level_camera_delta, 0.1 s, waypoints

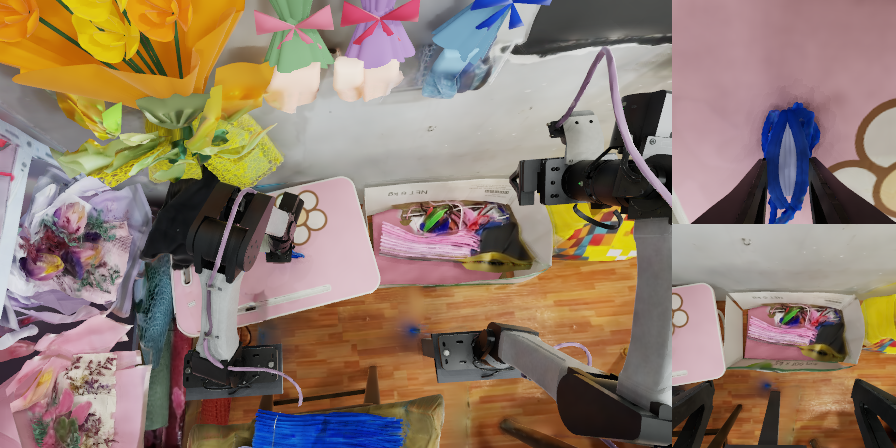R 339 537 244, -3 89 45, 100 0 8, 90. L -178 980 220, -20 98 -2, -4 1 100, 26. Camera 1029, -1 96 29, 100 1 0

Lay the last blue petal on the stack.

R500500500 L500500500500499500522
